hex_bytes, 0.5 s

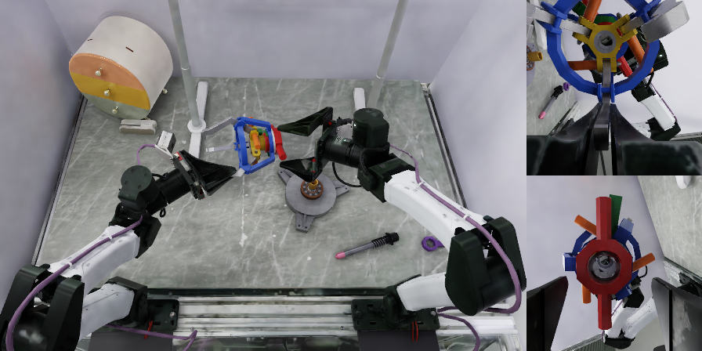R 77 703 493, -83 29 47, 10 91 -40, 89. L -50 710 428, 81 -6 59, 3 -99 -13, 9. Camera 954, 3 86 51, 100 -4 0

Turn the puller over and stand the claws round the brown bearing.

80F8038A37F88068030198008008007FF7FE800FFF
